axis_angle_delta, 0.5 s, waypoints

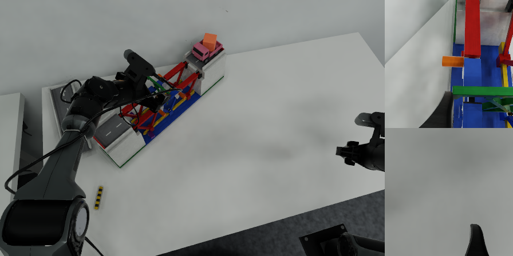R 206 -395 126, 37 -17 -91, -42 -91 0, 44. L 513 49 143, 41 -59 -69, -83 -56 -2, 83. Camera 98 54 740, 41 -11 -90, -26 -97 0

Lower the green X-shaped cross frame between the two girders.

right position: 0.0 0.0 0.0; gripper: 4.4
left position: -0.2 -0.3 -1.6; rotation: -0.32 0.50 -0.81 3.2; gripper: 7.2
